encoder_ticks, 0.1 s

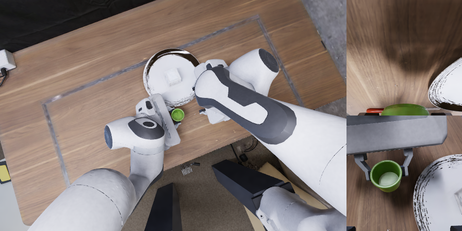R joints 37 15 -25 -134 61 140 -76, 498 -102 145, 4 49 -87, 99 -12 -2, 76. L joints 15 32 -36 -129 -71 150 6, 480 -2 79, 0 -74 -67, 100 1 0, 41. Camera 401 38 817, 12 -5 -99, -38 -92 0
2468,2213,1762,521,2739,3643,1187,76,2222,2411,1642,579,1235,3756,2119,41

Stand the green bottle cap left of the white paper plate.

2474,2265,1768,570,2776,3680,1273,78,2250,2403,1665,565,1257,3725,2137,37
